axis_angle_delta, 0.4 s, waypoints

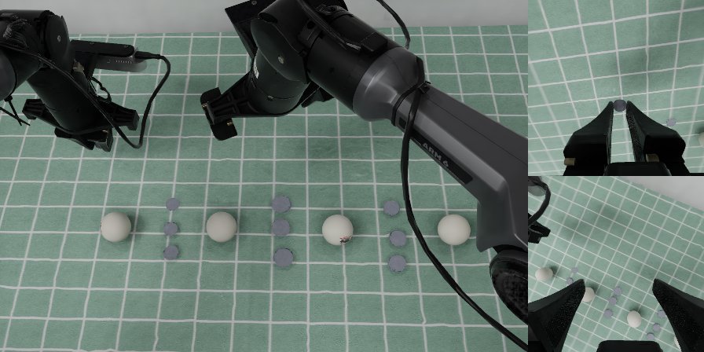R 384 9 154, 29 16 -94, 41 -91 -3, 98. L 409 245 51, 6 0 -100, -14 -99 0, 18. Camera 10 -13 689, 47 4 -88, 0 -100 -4

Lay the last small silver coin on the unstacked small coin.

right position: -1.1 -11.5 8.5; rotation: 0.44 -0.76 -0.47 14.7; gripper: 9.9
left position: -7.0 -8.6 0.5; rotation: -0.04 -0.22 -0.98 8.4; gripper: 1.1
